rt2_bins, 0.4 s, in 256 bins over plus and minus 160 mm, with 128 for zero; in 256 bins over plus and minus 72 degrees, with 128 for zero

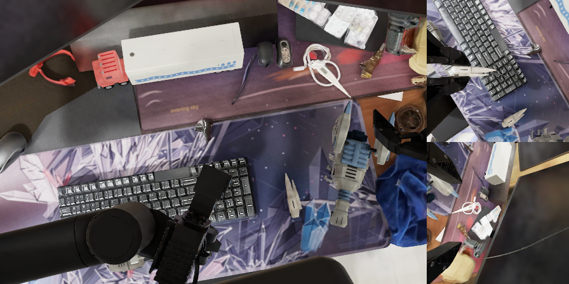R 373 -327 201, 78 24 -58, 29 -96 -1, 108. L 208 56 98, 16 -11 -98, -53 -85 0, 21. Camera 167 36 1088, 19 -3 -98, -17 -99 0

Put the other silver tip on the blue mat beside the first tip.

0 128 128 128 128 128 128 0 132 78 129 128 127 154 255
